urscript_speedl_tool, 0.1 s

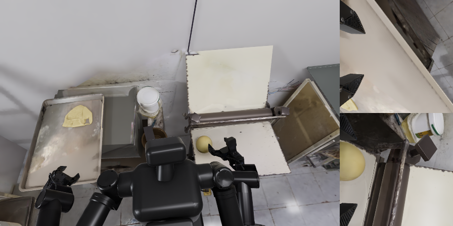R 261 1111 475, -31 56 77, 93 1 36, 103. L -591 1088 283, -15 84 52, -82 -40 41, 72. Camera 1286, -2 85 53, 100 2 0

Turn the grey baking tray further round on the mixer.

speedl(in_tool([0.000, 0.000, 0.000, 0.00, 0.00, 0.00]), a=5) # right
rq_move(0) # right
speedl(in_tool([0.160, 0.020, -0.039, 0.09, -0.13, 0.29]), a=5) # left
rq_move(75) # left
